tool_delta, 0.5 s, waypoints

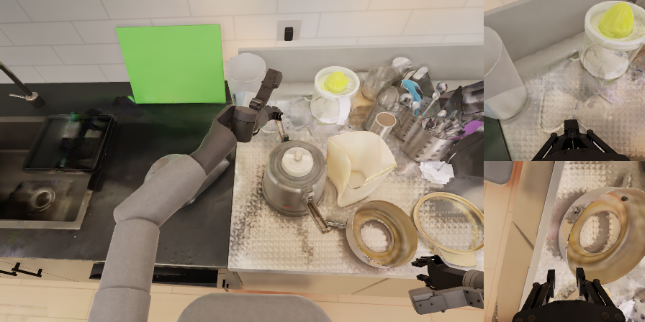R 392 797 132, -25 90 35, -27 -42 87, 28. L 57 734 626, 38 60 70, 88 0 -48, 0. Camera 911, -6 86 51, 100 7 0

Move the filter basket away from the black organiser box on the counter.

R500500500500500500501 L495499506500500499500
